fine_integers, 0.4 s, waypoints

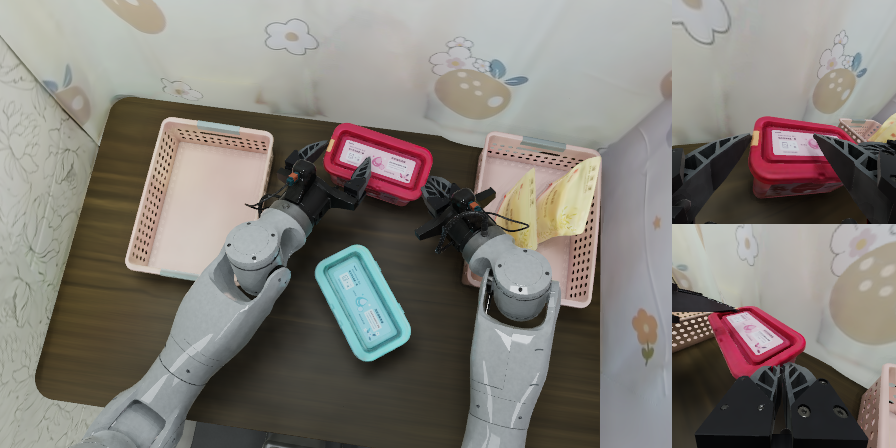R 536 -151 96, 70 58 -41, 64 -77 1, 0. L 550 -1 128, 88 -37 -31, -30 -92 25, 79. Camera 202 -51 954, 26 5 -96, 19 -98 0
53557,-15143,9619,-22208,-8112,-14466,0,54959,-69,12772,22684,-1498,15647,7880

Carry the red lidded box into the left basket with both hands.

53317,-13681,11028,-21789,-8226,-14557,0,54464,-637,13862,22371,-1566,15653,7849
